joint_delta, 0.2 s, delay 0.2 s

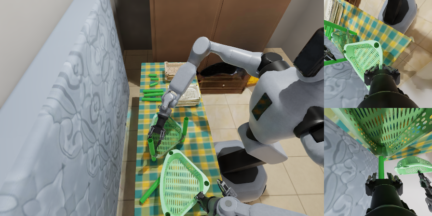R joints -151 -56 80 79 -87 -15 14, 627 -3 193, 43 79 -44, -87 49 3, 52. L joints 113 23 -54 -105 10 -23 31, 435 291 169, 19 -30 -93, -52 78 -36, 14. Camera 617 415 1119, -7 -60 -80, -99 12 0

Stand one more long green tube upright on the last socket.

R544600469577485514503490 L500500500500500500500486
